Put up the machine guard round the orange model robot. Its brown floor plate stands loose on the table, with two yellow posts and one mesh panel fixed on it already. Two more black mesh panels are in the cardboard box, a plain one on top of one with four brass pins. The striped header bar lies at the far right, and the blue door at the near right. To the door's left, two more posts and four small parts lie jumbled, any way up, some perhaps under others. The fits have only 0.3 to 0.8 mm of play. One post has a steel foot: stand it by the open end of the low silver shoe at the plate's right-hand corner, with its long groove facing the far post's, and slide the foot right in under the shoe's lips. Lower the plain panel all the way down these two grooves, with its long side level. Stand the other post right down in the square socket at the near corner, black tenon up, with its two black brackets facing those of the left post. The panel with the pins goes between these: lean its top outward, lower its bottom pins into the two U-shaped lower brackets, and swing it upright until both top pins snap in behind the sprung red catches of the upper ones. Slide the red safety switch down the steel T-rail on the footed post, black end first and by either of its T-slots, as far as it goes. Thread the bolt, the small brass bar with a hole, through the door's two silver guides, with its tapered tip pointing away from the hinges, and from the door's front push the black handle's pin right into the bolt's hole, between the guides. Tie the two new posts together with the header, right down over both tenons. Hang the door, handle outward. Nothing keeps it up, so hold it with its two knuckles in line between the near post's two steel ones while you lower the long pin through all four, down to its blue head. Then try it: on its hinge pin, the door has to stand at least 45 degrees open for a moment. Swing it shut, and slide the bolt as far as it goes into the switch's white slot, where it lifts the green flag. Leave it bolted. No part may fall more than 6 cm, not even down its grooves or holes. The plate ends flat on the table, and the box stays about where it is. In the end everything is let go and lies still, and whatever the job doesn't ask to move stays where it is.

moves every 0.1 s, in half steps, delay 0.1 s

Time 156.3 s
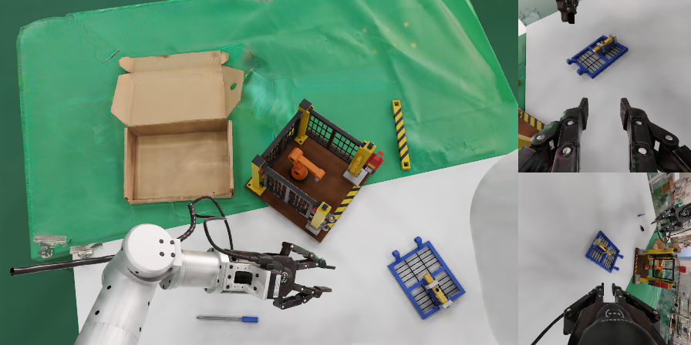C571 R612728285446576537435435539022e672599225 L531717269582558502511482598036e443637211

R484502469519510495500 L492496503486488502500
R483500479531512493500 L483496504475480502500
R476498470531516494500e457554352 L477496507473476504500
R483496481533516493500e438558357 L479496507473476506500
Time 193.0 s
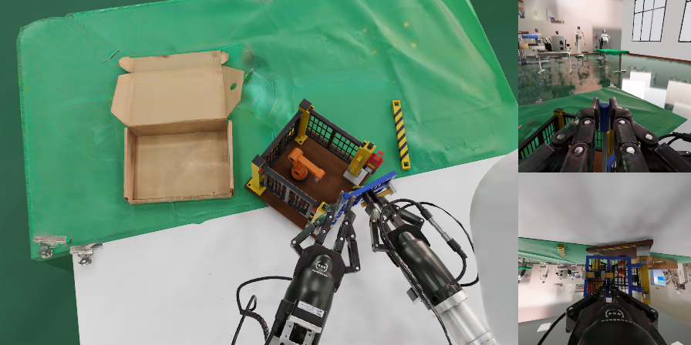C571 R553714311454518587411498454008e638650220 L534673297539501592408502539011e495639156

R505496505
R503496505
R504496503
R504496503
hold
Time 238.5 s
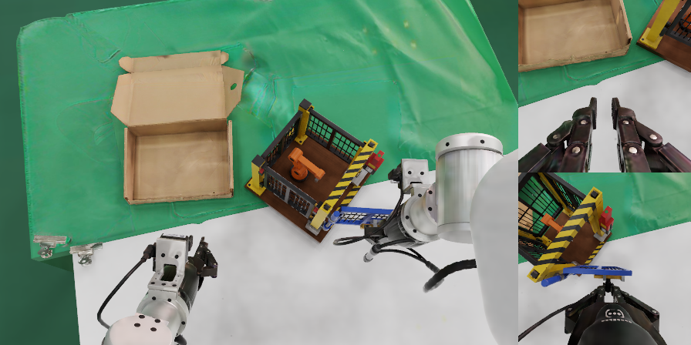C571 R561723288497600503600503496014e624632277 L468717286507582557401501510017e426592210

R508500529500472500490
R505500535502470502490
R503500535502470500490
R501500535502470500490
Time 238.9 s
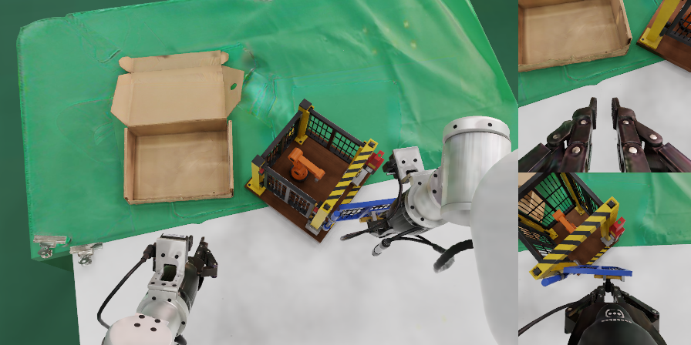C571 R562723294496600503598503520015e626629279 L468717286507582557401501510017e426592210

R501500533500470500490
R497500532500470500490e493500503
R497500534502470500490e492504501
R493500531502470500490
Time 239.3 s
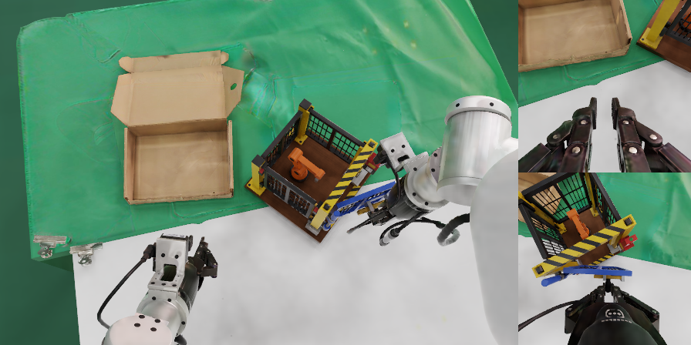C571 R562723301496600502590503544015e625627281 L468717286507582557401501510017e426592210

R491500531500470500490
R489500533500470500490
R487500530500474500490
R491500519500484500490e488506500
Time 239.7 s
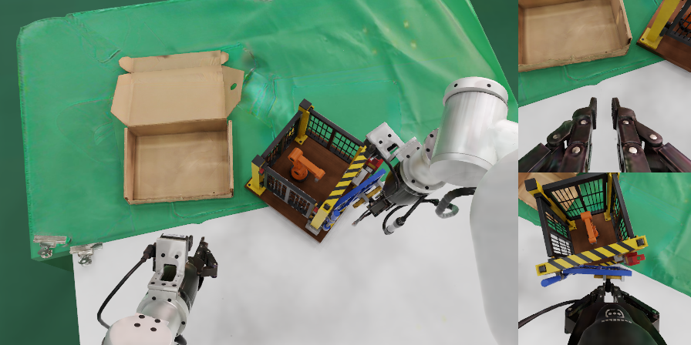C571 R560723306496600501580503560015e623626282 L468717286507582557401501510017e426592210

R492500515502486500490e490510497
R490500511500484502490
R490500511500486502490
R490500511500488500490
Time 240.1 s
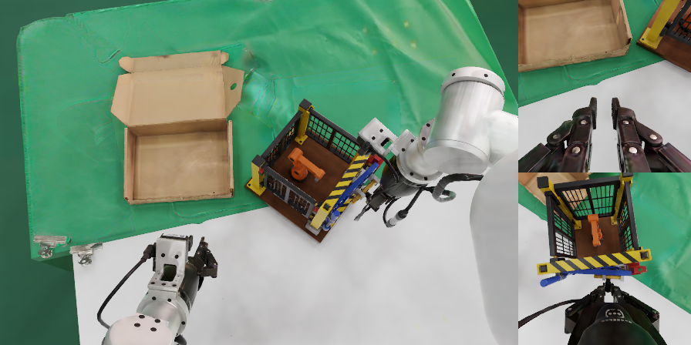C571 R559723310495600501571503570015e621626283 L468717286507582557401501510017e426592210

R491500509500490500490
R493500507500492500490
R493500507500490500490
R491500509500488500490e490508499
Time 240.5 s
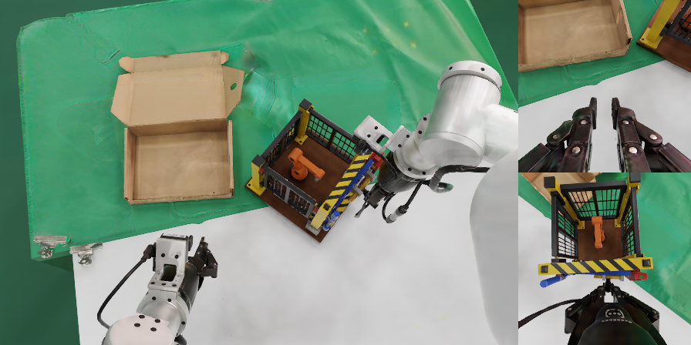C571 R558723311495600501567503575015e619626284 L468717286507582557401501510017e426592210

R493500505502494500490e492510497
R496500499
hold
hold
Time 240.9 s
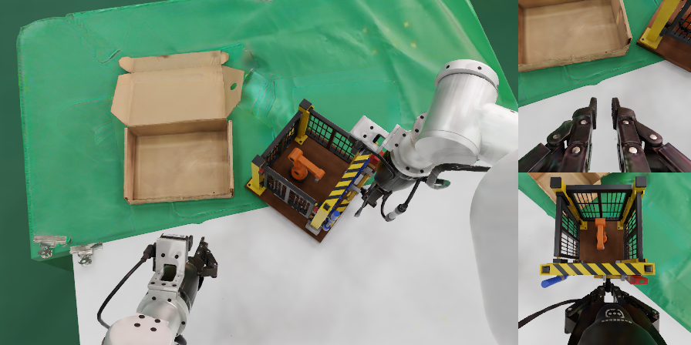C571 R557723312495600501564502577015e618626283 L468717286507582557401501510017e426592210

hold
R499498504500498500490
R499496506
R501496510500496500490
R501494510
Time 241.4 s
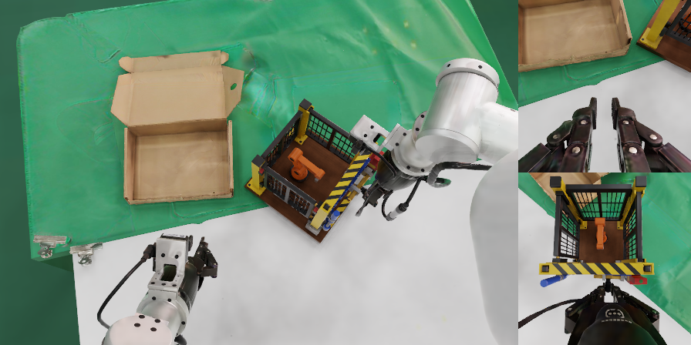C571 R558723313496600501562502578015e618626284 L468717286507582557401501510017e426592210

R500494512
R504494515
R507496519
R509498522
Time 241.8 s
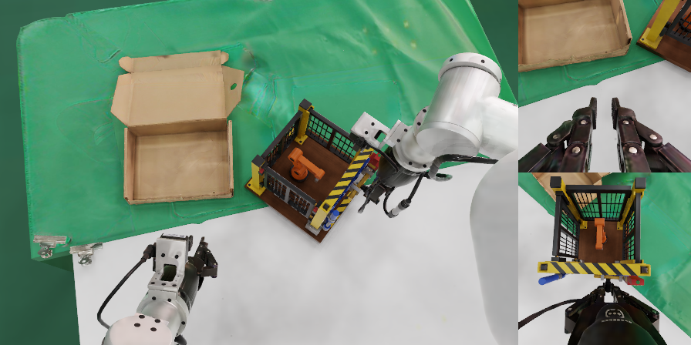C571 R558723314495600500561503579015e618626284 L468717286507582557401501510017e426592210

R511498522
R510496518
R506496513
R504496513
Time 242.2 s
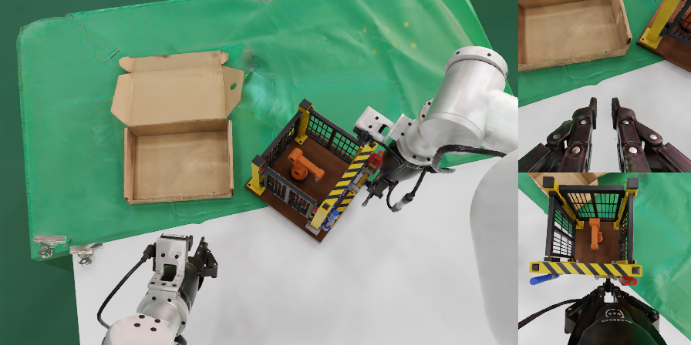C571 R560723316495600500562503579015e619625284 L468717286507582557401501510017e426592210

R504498513
R504498513
R504496513
R504496513
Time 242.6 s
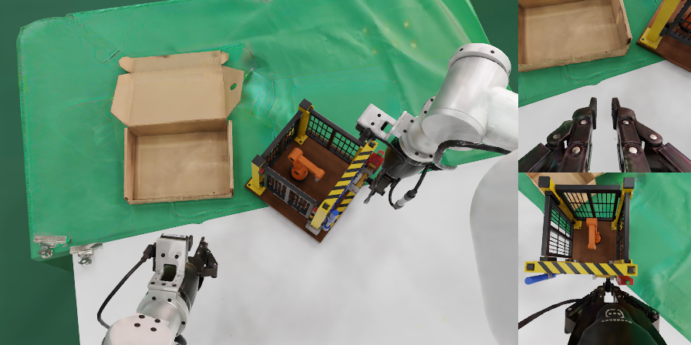C571 R561723318495600500562503579015e619625284 L468717286507582557401501510017e426592210

R504496513
R504496515
R504496513
R504496513
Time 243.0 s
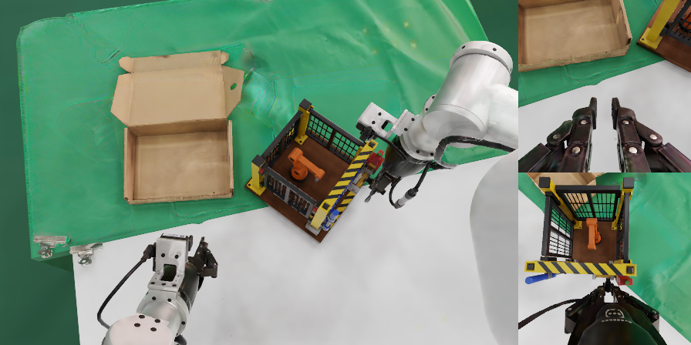C571 R561723318495600500561503579015e619624284 L468717286507582557401501510017e426592210

R504496513
R504496513
R504498513
R504498513
R506496511
R506496511
R504498511502500500514
R503498508502500500514
R501500506502500500511
R493502495
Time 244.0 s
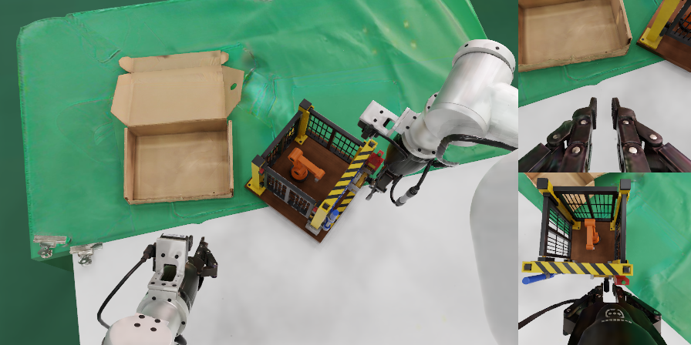C571 R562722319495600501561503579026e620624284 L468717286507582557401501510017e426592210

R491478493
R493454491
R497432495
R497426495
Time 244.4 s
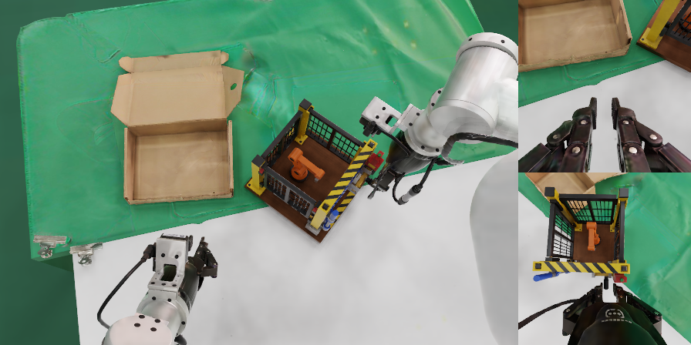C571 R562715318495600501562502579027e621621286 L468717286507582557401501510017e426592210

R496438497
R496456497e506462515
R497480495e504472511
R500494502
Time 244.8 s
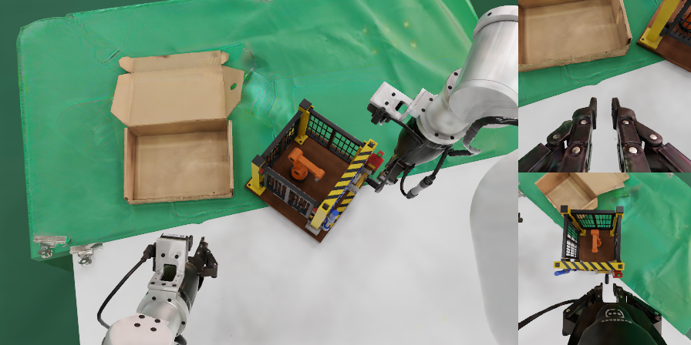C571 R562705319495600501562502579027e622616288 L468717286507582557401501510017e426592210

R497502493
R495502493
R495502493
R495502493
R495502493
R497500495
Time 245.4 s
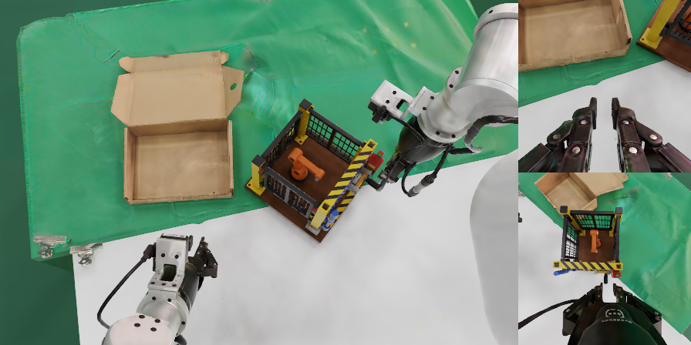C571 R562705319495600501561502579027e622615288 L468717286507582557401501510017e426592210

R497500495
hold
hold
hold
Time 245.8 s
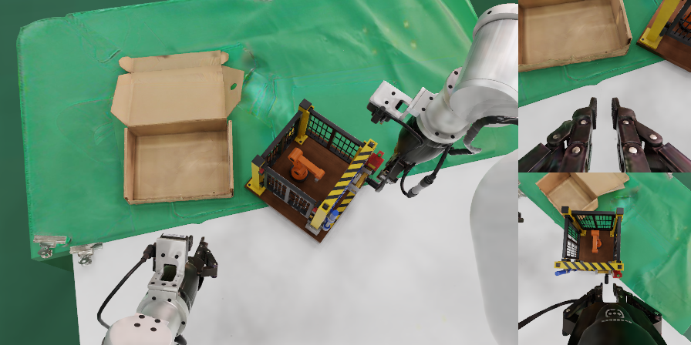C571 R562705318495600501561503579027e622615288 L468717286507582557401501510017e426592210

hold
R505512495500500500473
R509522491500500500473
R522540487500502498483
R527550484
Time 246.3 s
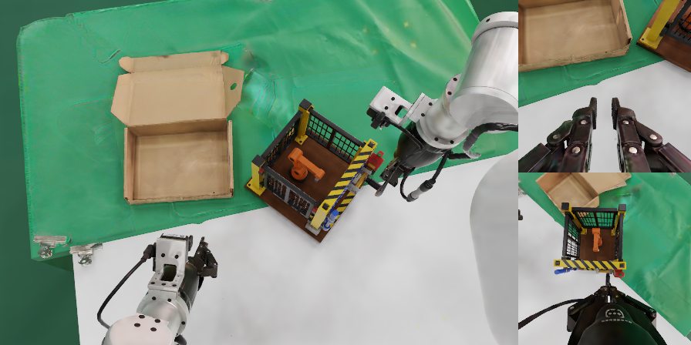C571 R563709317494600501561503579000e624617287 L468717286507582557401501510017e426592210

R523554481
R518548487
R511530494
R508526499
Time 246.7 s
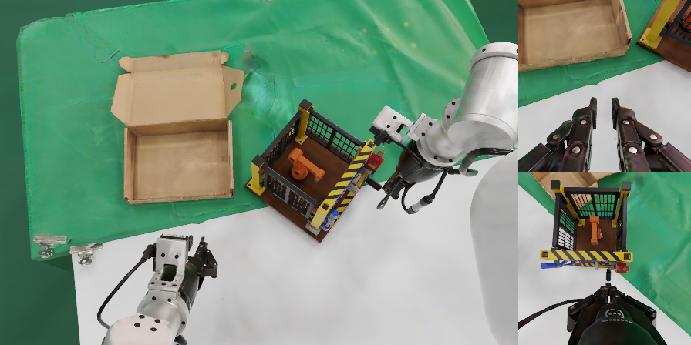C571 R566718313495600500561503579000e626621284 L468717286507582557401501510017e426592210

R503528505
R504528501
R500522502e494524489
R499518504e492524489
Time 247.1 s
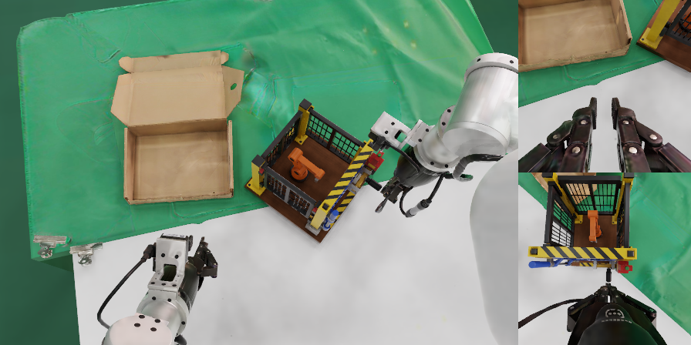C571 R566723314495600501561502579000e626623283 L468717286507582557401501510017e426592210

R496514499
R500506502
R497502506
R495500507
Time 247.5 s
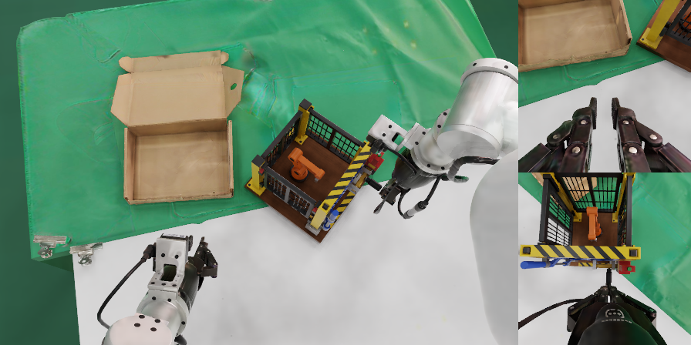C571 R566725313495600500562503579000e624626282 L468717286507582557401501510017e426592210

R495498509
R496498512
R496496512
R495496509
